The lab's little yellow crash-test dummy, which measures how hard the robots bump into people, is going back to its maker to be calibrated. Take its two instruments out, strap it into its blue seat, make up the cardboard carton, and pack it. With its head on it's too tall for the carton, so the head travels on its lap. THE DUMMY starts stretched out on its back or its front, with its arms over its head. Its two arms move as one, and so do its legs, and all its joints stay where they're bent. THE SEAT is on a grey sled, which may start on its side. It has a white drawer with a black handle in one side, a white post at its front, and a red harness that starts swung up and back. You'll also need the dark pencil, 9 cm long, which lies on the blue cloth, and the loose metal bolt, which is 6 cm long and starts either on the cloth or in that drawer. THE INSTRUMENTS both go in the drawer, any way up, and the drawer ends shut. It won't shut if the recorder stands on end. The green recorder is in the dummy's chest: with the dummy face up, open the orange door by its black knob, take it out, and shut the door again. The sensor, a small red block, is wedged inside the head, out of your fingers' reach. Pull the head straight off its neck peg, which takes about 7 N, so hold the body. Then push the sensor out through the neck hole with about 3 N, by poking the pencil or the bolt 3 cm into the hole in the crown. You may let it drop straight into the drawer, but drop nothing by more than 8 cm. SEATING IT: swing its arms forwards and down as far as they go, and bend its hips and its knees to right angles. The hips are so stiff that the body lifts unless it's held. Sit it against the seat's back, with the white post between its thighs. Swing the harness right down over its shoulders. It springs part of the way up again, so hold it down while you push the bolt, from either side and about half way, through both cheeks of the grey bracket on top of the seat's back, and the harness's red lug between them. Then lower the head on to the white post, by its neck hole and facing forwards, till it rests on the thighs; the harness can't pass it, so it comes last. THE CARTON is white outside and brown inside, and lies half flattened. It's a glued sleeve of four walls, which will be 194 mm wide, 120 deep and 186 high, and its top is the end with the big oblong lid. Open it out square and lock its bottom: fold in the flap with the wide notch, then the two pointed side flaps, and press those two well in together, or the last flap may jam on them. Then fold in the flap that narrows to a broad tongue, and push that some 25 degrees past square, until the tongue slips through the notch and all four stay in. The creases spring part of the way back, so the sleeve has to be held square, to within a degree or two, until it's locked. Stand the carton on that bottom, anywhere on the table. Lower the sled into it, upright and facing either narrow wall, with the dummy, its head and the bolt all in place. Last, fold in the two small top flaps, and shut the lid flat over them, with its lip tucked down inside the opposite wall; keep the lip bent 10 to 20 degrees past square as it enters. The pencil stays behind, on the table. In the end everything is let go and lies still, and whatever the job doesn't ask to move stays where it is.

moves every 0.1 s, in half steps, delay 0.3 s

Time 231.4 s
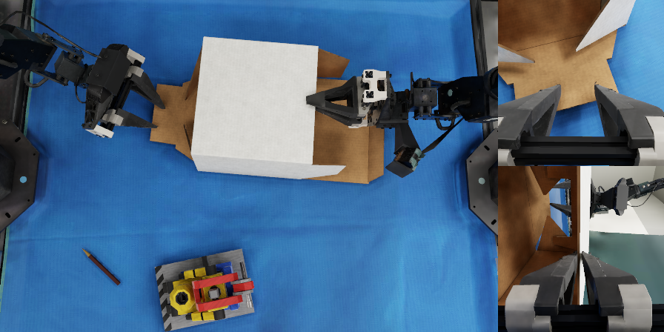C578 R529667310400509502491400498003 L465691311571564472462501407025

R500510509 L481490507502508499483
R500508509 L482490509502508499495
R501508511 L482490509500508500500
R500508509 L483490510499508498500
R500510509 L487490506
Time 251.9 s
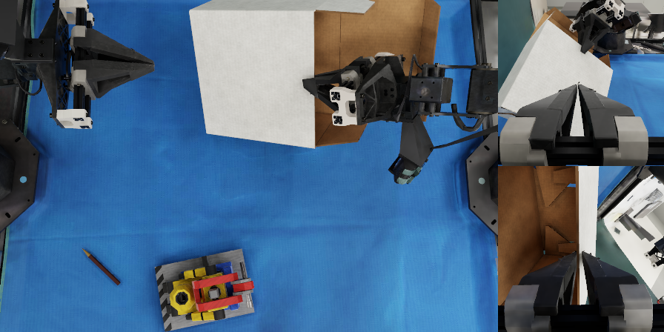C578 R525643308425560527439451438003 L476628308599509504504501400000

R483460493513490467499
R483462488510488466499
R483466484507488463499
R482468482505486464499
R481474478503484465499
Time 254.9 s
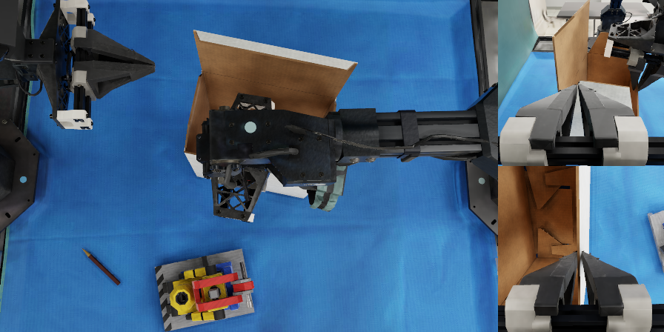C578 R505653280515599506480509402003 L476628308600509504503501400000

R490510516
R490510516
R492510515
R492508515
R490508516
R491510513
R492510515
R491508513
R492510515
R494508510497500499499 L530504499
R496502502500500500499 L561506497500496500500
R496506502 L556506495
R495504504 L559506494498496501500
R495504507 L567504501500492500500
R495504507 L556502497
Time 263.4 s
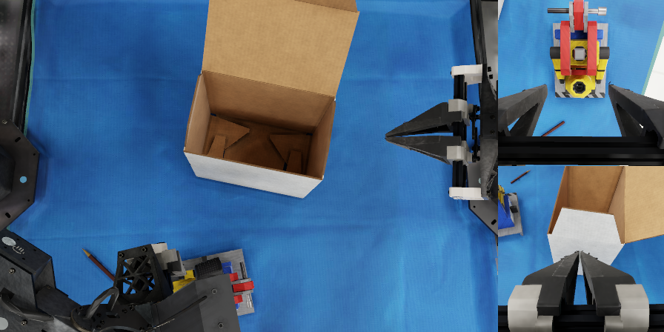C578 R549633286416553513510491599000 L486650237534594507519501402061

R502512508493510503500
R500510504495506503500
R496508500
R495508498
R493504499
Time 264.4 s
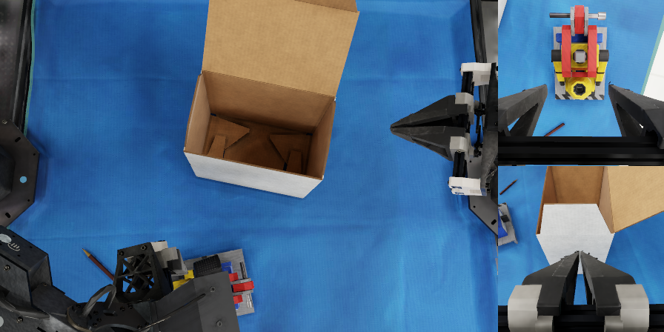C578 R551635289416551518520498598000 L486649237536593507520500402061

hold
hold
hold
L507518501501500497500
L514532502502500495500
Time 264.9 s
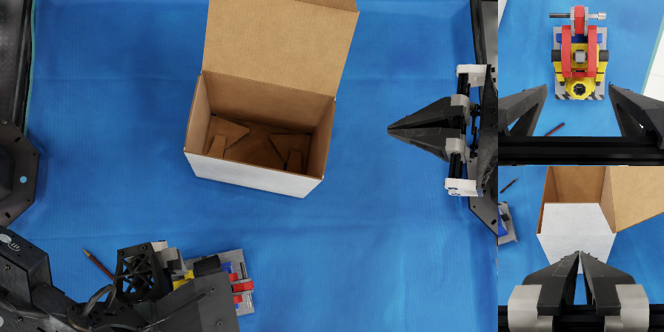C578 R550636289416551518519498598000 L486649237536593507520500402061

L512536503
L510544506504500500500
L506544508
L503542507
L501540506
L501536506
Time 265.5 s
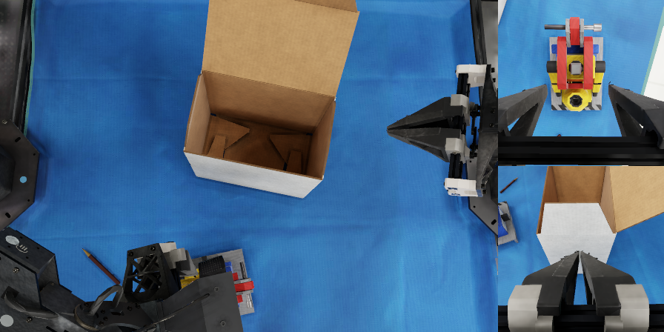C578 R550636289416551518519498598000 L490652237541591506519498402061

L501536506
L502536508
L501536506
L499530507
L495524507
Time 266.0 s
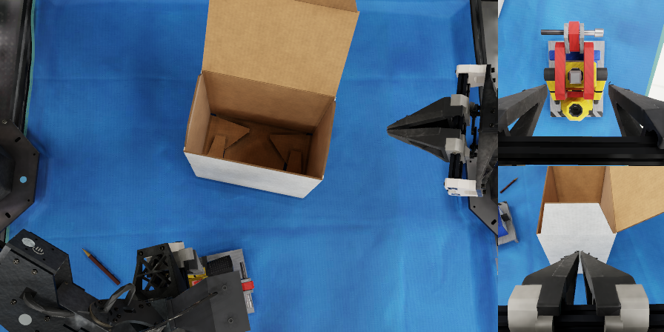C578 R550636289416551518519498598000 L491656237541591506519498402061

L494520505
L494520505
L492520506
L494520505
L495516503
L496510502
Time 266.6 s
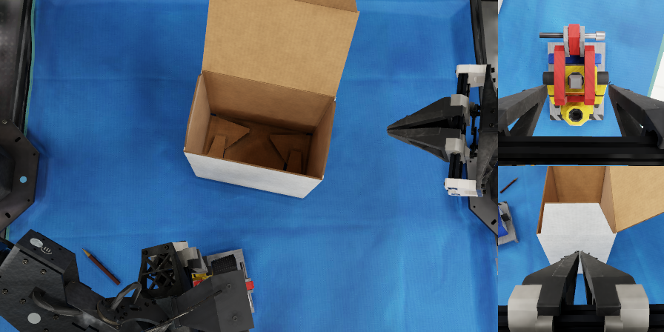C578 R550636289416551518519498598000 L492657237541591507519499402061

L498504501
hold
hold
L500504500502500499460
L500506500502500499460
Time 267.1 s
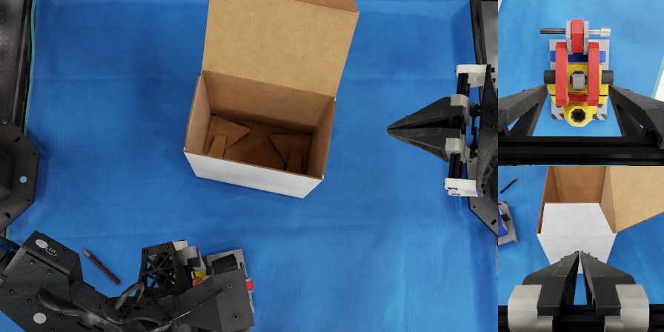C578 R550636289416551518519498598000 L491659238539592508519500402061

L500504500500502500460
L500502500500502500461
L500502500500500500461
L500502500500500500461
L499482498
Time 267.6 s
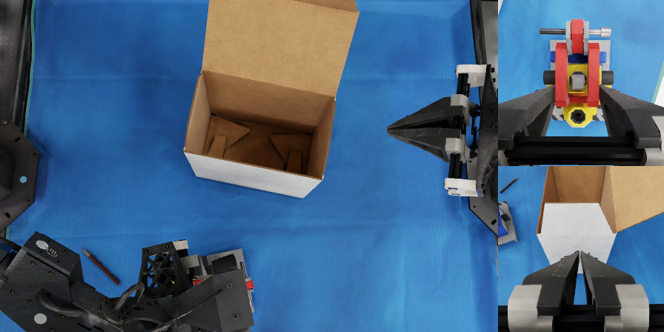C578 R550636289416551518519498598000 L491660238539592508519501402039

L501458497
L502438499498502501490
L509420496496504497490
L519396502495510494490
L524374513494516492490
L530358521493520490490
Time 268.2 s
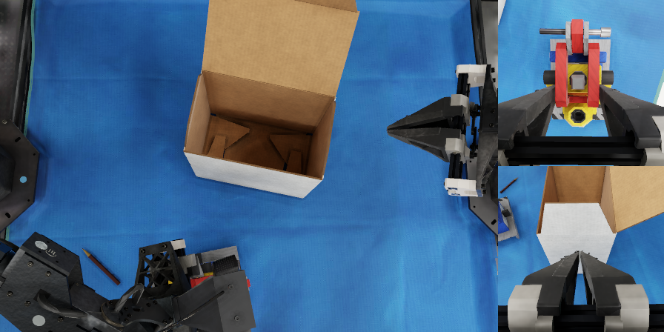C578 R550636289416551518519498598000 L490657238535593510519503402039

L530352525493522490490
L531350527493524490490
L530352530493524490490
L533360540493520490490
L537370549493518490490
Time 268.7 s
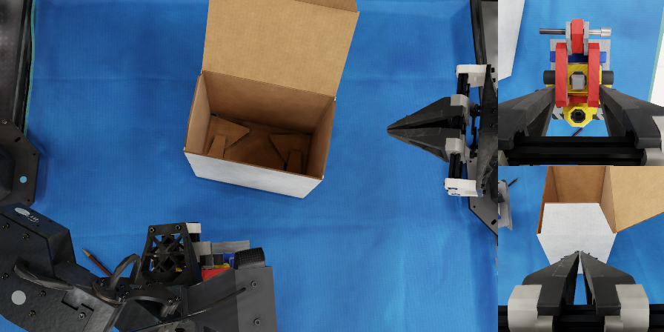C578 R550636289416551518519498598000 L494638242535594505504503400039

L543386557494516492490
L544398563495514494490
L544404563495514494490
L544406563495514494490
L527430538497508493490
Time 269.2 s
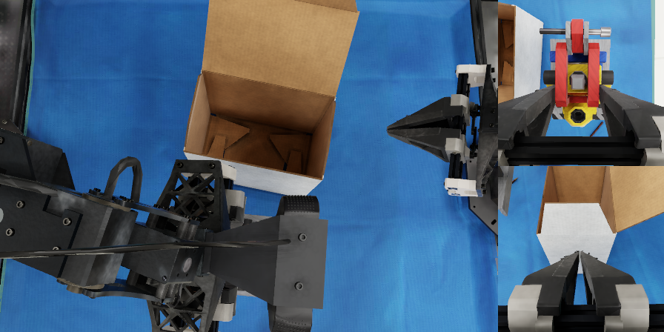C578 R550636289416551518519498598000 L503614254536593497487501401039

L510454515497504493490
L499468494497504493490
L497470488497504493490
L497472490497504493490
L497472490498504492490
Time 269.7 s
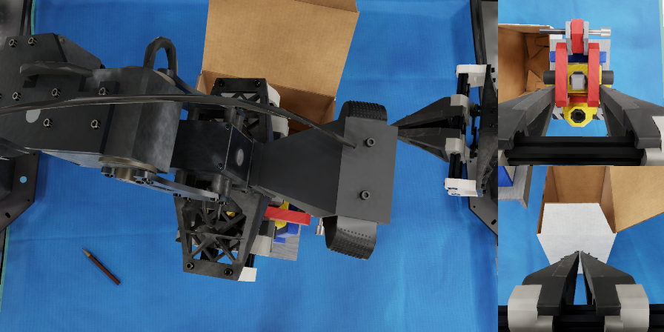C578 R550636289416551518519498598000 L508606263535594495483501401039

L497478493499504494490
L497486495
L496488497
L496488500
L496492500
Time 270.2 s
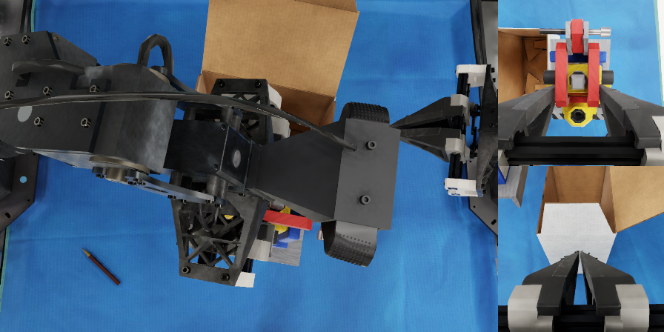C578 R550636289416551518519498598000 L509604262537593494482500402039

L496492502
L496492502
L497494499
hold
hold
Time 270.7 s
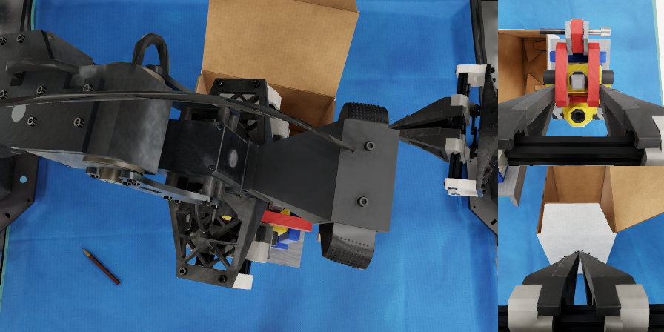C578 R550636289416551518519498598000 L508603262538592493482500402039

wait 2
L505502529
L511504559
L512504565
L516508583500492500490
L515510586
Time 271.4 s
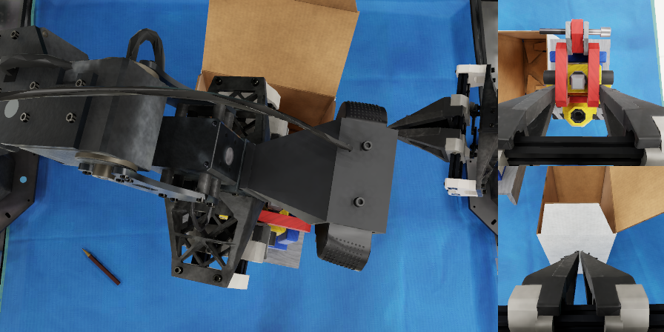C578 R550636289416551518519498598000 L508602264538592492479500402039

L513512569
L514514566
L514518562
L516520557
L515522546
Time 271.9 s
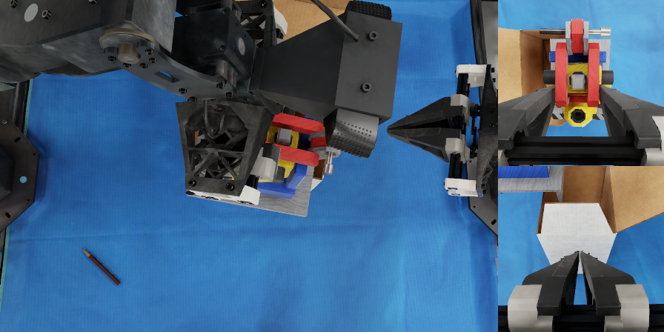C578 R550636289416551518519498598000 L511602280539592494481501402039

L516522539
L515526531
L514524529
L513522527
L513524527
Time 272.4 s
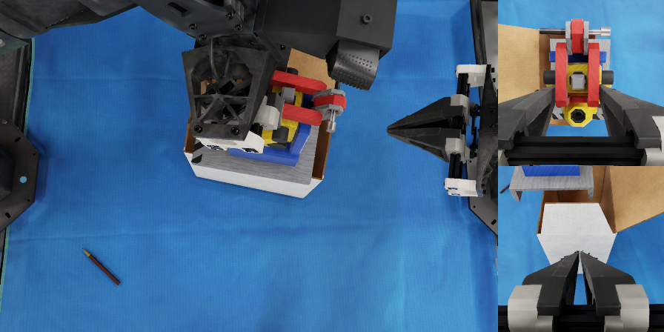C578 R550636289416551518519498598000 L512602288540591494482502402039

L512524525
L512522525
L511524523
L510522520
L510520515
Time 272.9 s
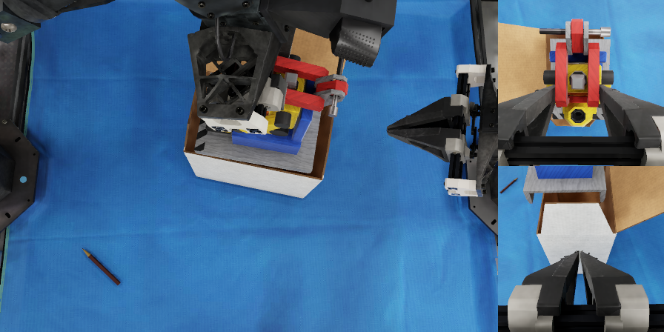C578 R550636289416551518519498598000 L513603292540592494481502402039

L511522510
L511520508
L509520509
L508522507
L505516506
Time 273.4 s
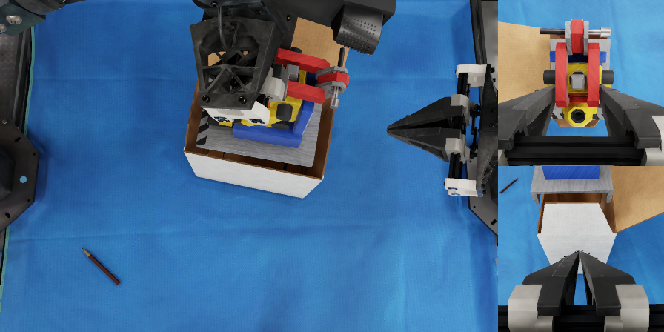C578 R550636289416551518519498598000 L513603293540592494482502402039

L502508504
L504508503
L503504501
hold
hold
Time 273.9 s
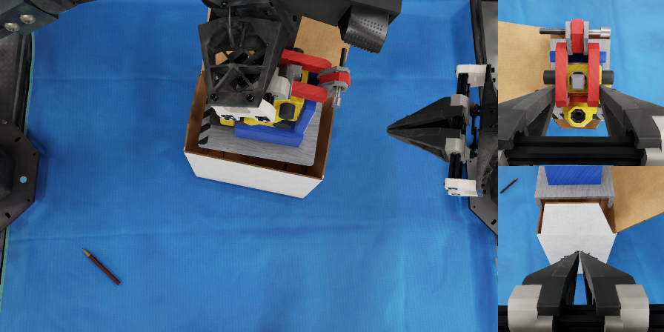C578 R550636289416551518519498598000 L514605294538592494482501402039

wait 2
L501508502500504500490
L502516504501508502490
L503516501501506502490
L501512502
L500528500
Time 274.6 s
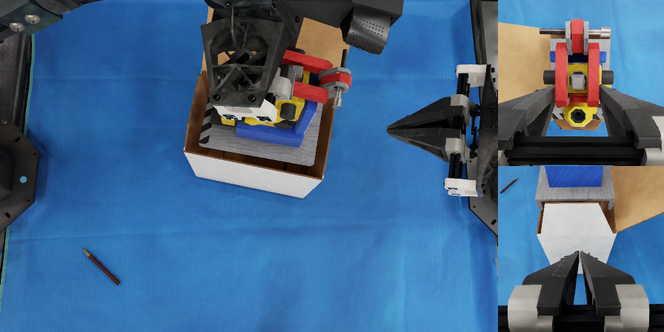C578 R550636289416551518519498598000 L514606295538592493480501402039

L499548498
L499554498
L494540496
L492546497
L494560496
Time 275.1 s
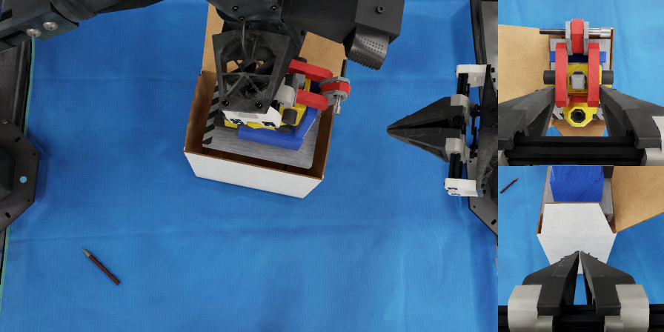C578 R550636289416551518519498598000 L516613295536593493479500402039

L492544497
L494546496
L493552495
L496548495
L493552495
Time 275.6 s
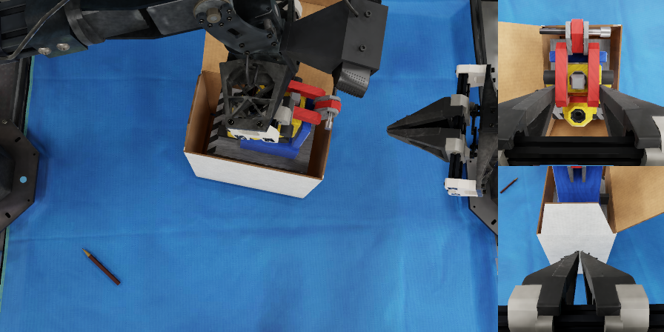C578 R550636289416551518519498598000 L516628295536593493479501402039

L495560494
L495550494
L497550493
L497548493
L497548493
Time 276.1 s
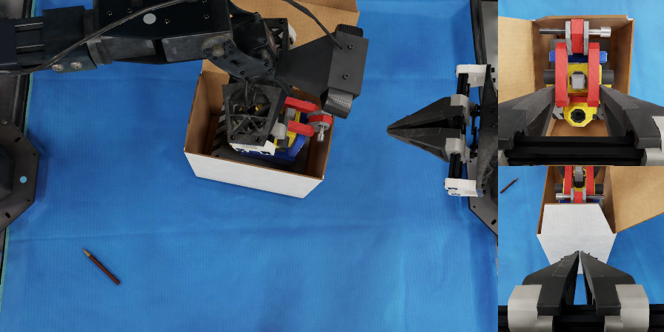C578 R550636289416551518519498598000 L516642296536593493479501402039

L497542493
L497538495
L497538493
L497534493
L497526493
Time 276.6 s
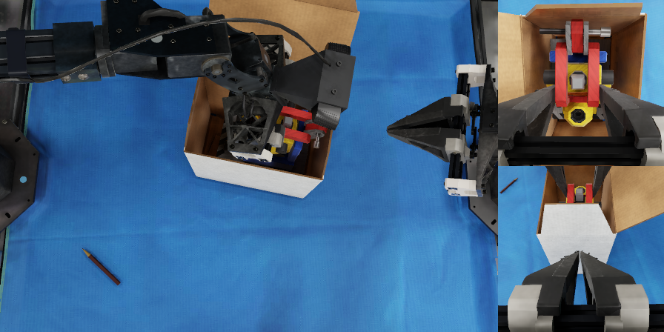C578 R550636289416551518519498598000 L517650296538592493479502402039

L495524494
L495526494
L494526492
L495528494
L497524493
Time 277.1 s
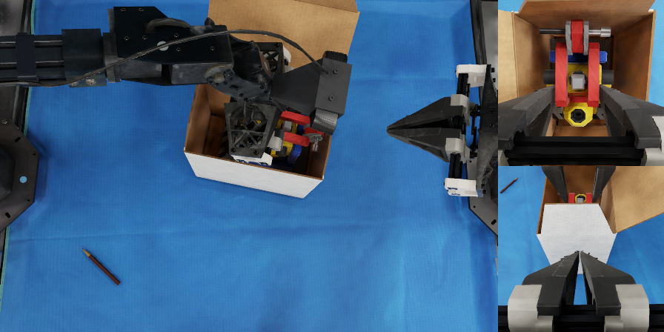C578 R550636289416551518519498598000 L517654296538592493479502402039

L497518493
L494512492
L494510492
L494510492
L494510492
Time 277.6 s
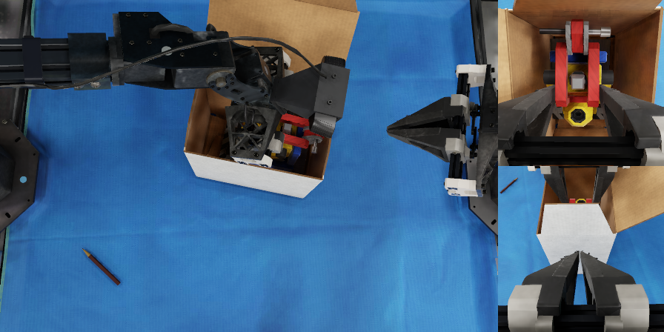C578 R550636289416551518519498598000 L517657296538592493479502402039

L497506493
L496506495
L496504497
L496504495
L496502497
L496504497
L496504497
L496502497
L498502496
L498504496
L498504496
L498504496
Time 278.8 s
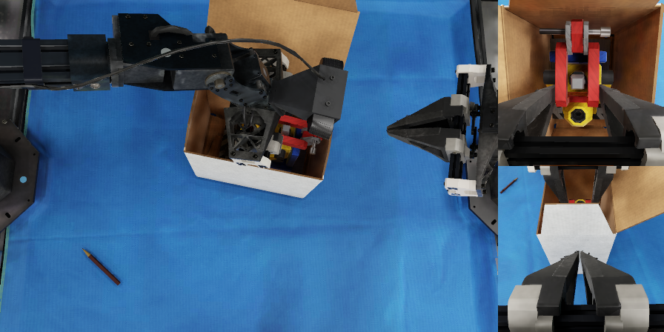C578 R550636289416551518519498598000 L517658295538592493479501402039

hold
L499504498
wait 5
L500498500500500500514
L499494498499500498513
L500494500499500498511
L504490505
L495462509
L489436510
L483410515499496494500
L485394516500496491500
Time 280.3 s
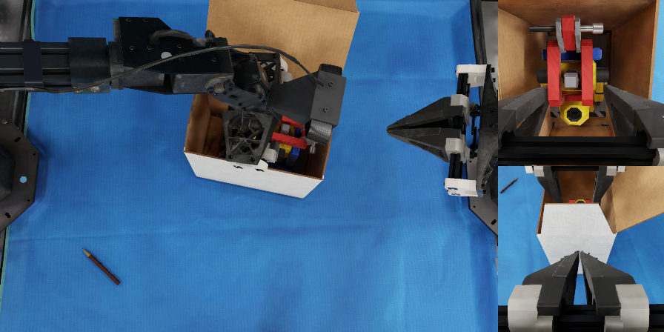C578 R550636289416551518519498598000 L515659294536593492477501403051

L485394519499496489500
L483398524499494489500
R492502502498502496500 L474416537492492479487
R481506502499502494500 L464434544489494472487
R472508502498502492500 L453444545487494464480
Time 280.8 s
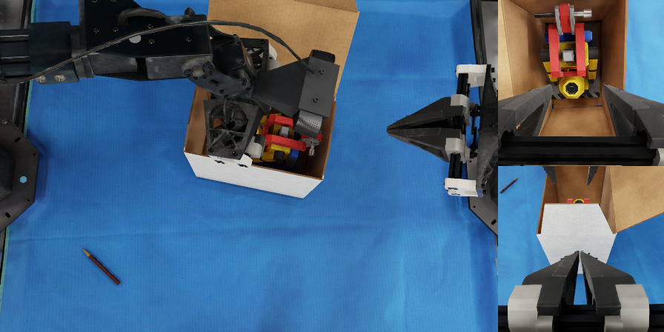C578 R550636289416551518519498598000 L509644293534593491475500403051

R470512503498502492500 L449442538486496458486
R470510503497502493500 L442446532489496459479
R470510503497502493500 L434452530492494461486
R479504503 L457466525494490474493
R481506502500500496500 L459482524496490478486
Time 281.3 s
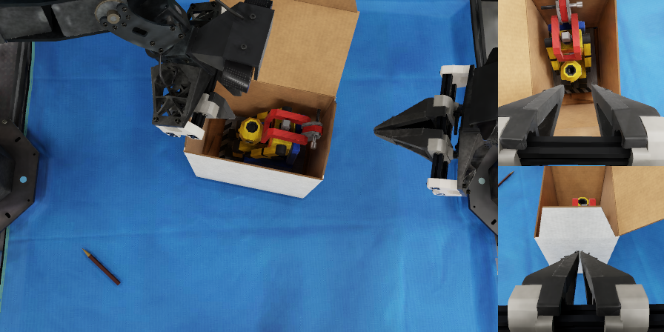C578 R546638289420557518520498598000 L498633298554582483472498404020

R479506503500500496500 L451496522496492478486
R476508501498500496500 L451512523494490474500
R479510501497502495500 L459528524494486474500
R479508501 L483552519493484477500
R478506500498500496500 L502566517492482479500
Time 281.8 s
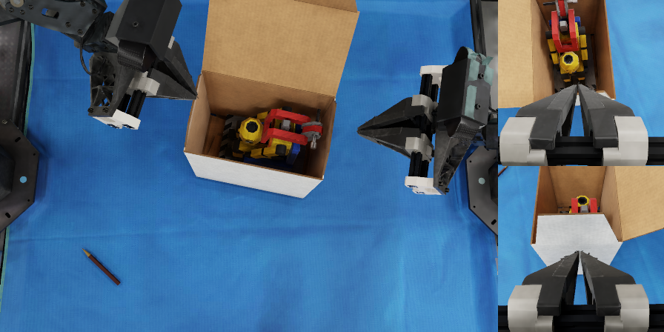C578 R541641290422561518521498598000 L486631299568571481471502404000

R461500506 L528546513491484486500
R444492509 L548520512495486494500
R437500513 L562516504496490497500
R437512513 L571514499496494497500
R446526513 L563524503496494497500
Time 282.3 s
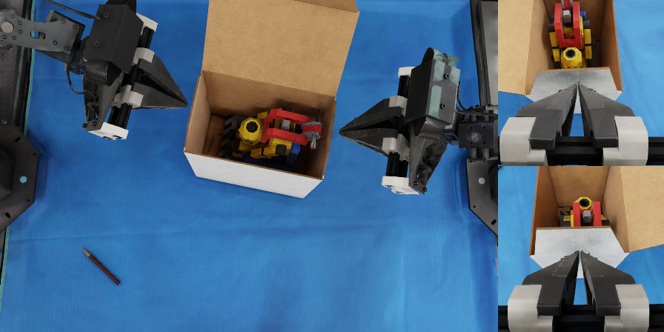C578 R535643290425563518521498598000 L485641300577562484477503403000

R456536510 L555532504498494496500
R487502502 L522500514498494496500
R520466495 L492464520498494496500
R539442490 L470440526
R546430489 L463432533501492497500
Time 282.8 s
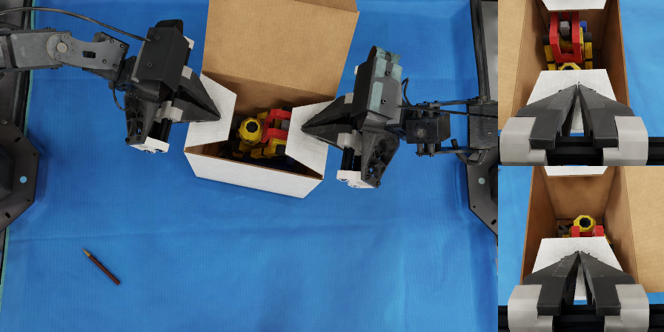C578 R524648293425564517521499598000 L495648297577562483478502403000

R530450488 L477452531501492497500
R514470489 L494470525500494496500
R505482491 L507482523498494496500
R503486492 L509486522498492496500
R501488493 L510484524500492496500
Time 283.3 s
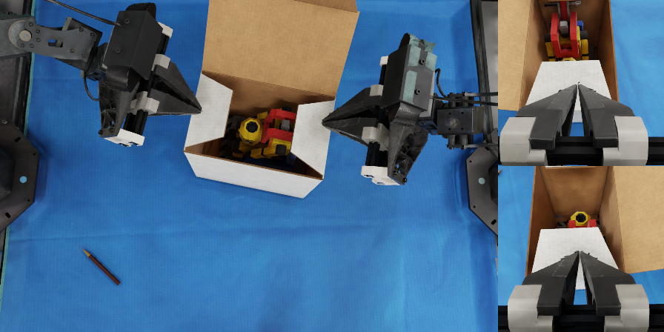C578 R531640292425564518523499597000 L489640297577562483477501403000

R501486493 L509486522498492496500
R499488494 L508490521499494498500
R500494496 L505496511
R499496498 L504498505
hold
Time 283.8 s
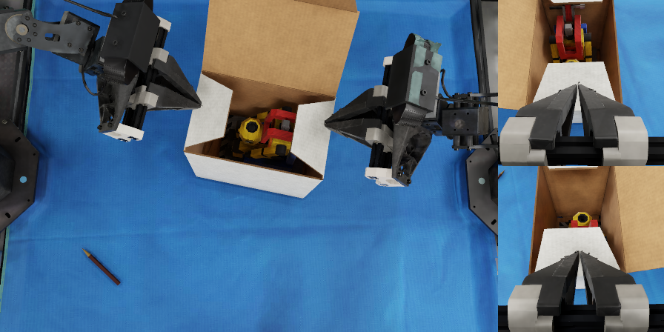C578 R531639292425563518522499598000 L489638300578561484479502402000

hold
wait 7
R502480519503506510514 L527488496502492490500
R506460535506510522511 L555476494504482480500
R508458539504512522508 L557474486503484479500
R510460548501514524511 L560478482505482478500
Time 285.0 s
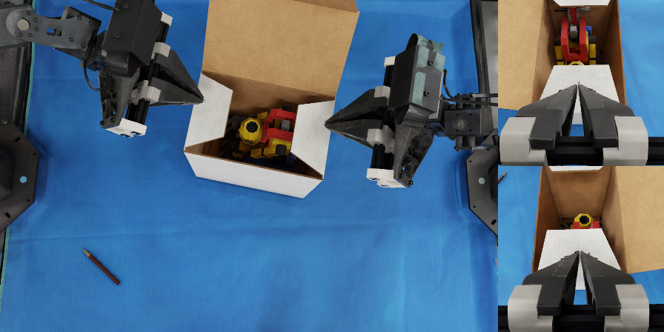C578 R531638292423562518522499598003 L491638301579560487482502402000

R511458555500518527511 L562480486505478478500
R511466546500514522507 L548484490506482484500
R513466549498514523512 L547488482506482484500
R514464556493516528512 L550492485507480483500
R512474548494514520507 L540492487506484486500
